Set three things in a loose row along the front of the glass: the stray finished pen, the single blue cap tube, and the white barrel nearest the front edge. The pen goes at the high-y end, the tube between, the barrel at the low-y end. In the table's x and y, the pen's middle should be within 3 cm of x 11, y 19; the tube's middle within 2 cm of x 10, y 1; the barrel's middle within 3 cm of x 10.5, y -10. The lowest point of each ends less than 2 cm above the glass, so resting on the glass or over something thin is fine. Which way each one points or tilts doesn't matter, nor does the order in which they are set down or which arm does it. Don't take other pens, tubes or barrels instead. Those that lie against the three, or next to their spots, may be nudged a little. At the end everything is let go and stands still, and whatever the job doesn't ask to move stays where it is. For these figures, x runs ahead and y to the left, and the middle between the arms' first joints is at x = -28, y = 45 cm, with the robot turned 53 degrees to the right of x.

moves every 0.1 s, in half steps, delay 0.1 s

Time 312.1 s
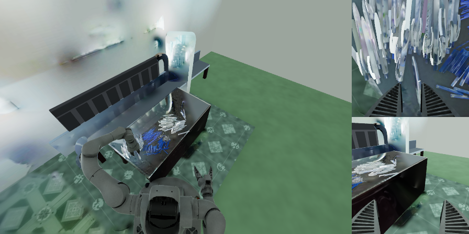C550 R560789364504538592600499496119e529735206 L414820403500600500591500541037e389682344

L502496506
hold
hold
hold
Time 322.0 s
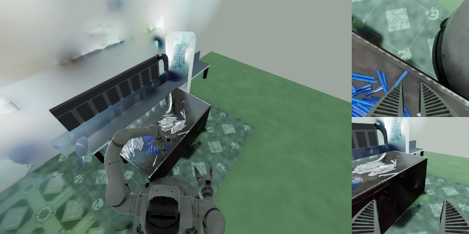C550 R560789364504538592600499496119e529735206 L480818409515599494486496401031e427680361

L516510509500536494500
L516510509500536494500
L510506503501522497500
L508506503501518497500
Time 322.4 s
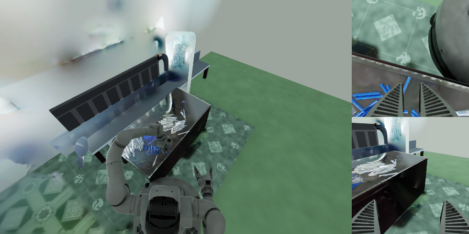C550 R560789364504538592600499496119e529735206 L483819411516598491463497407031e428685362

L506508504501522497500
L506508504501524497500
L504506500499514498500
L503506501499514498500
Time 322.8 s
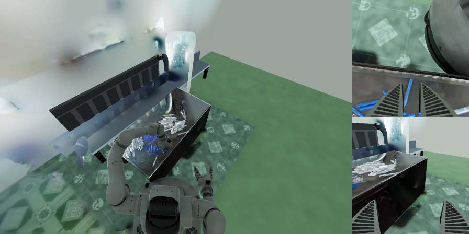C550 R560789364504538592600499496119e529735206 L484820411517598489450499413031e430687363

L501508504501520497500
L505510502501524497500
L503508501499516498500
L502504499
